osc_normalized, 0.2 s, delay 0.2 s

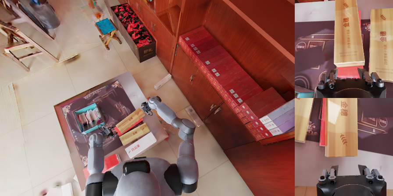R 607 -42 114, 24 32 -92, 77 51 38, 52. L 426 235 110, 40 -34 -85, -83 -53 -17, 53. Camera 45 -45 1581, 41 -3 -91, -11 -99 -2

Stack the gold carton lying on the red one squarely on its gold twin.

[-0.044, 0.061, -0.060, 0.000, 0.000, 0.000, -0.17, 0.038, -0.055, -0.058, 0.000, 0.000, 0.000, -0.16]
